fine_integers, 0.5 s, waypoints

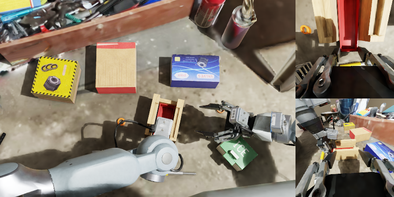R 305 -108 137, 31 85 -42, 94 -35 0, 72. L 252 16 24, 17 -6 -98, -34 -94 -1, 50. Camera 110 67 1177, 26 -3 -97, -13 -99 0
30483,-10810,13739,-18309,-12743,-11646,7150,25245,1559,2397,30573,-5321,2835,4994

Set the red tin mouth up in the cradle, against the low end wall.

30486,-10852,13677,-18311,-12741,-11646,7162,25616,1310,2397,30566,-5343,2870,1357
